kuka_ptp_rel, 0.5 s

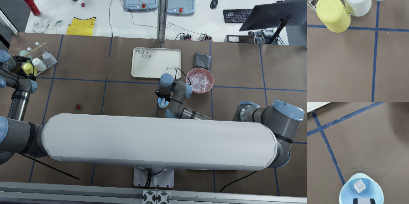R joints 30 -44 92 -97 110 92, 432 -46 111, 0 0 -100, -41 -91 0, 21. L joints -91 -86 -95 -86 -136 0, 457 840 230, -4 1 -100, 6 -100 -1, 88. Camera -173 14 1633, 36 1 -93, 4 -100 1

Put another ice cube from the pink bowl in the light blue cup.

R: PTP_REL {A1 -0.87, A2 -0.43, A3 -3.52, A4 4.18, A5 -0.56, A6 0.71}
R: GRIP(0.1)
